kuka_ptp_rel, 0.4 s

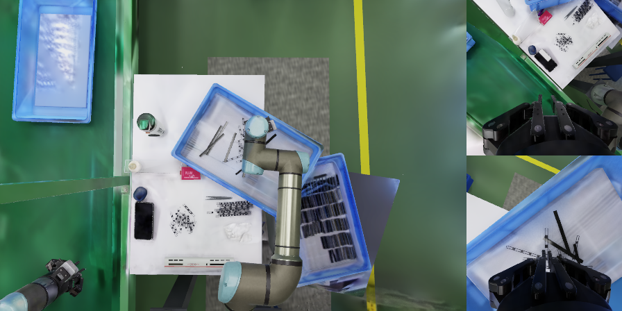R joints 85 -36 48 -102 -90 -116, 837 -151 73, -1 0 -100, -93 -37 1, 7. L joints 104 -101 98 -88 -90 240, 369 440 349, 0 1 -100, -72 -70 0, 23. Camera 707 -73 1323, 4 0 -100, 0 -100 0

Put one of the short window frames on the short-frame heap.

R: PTP_REL {A1 0.55, A2 -2.78, A3 1.74, A4 1.00, A5 0.00, A6 0.54}
R: GRIP(6.4)
L: GRIP(22.7)
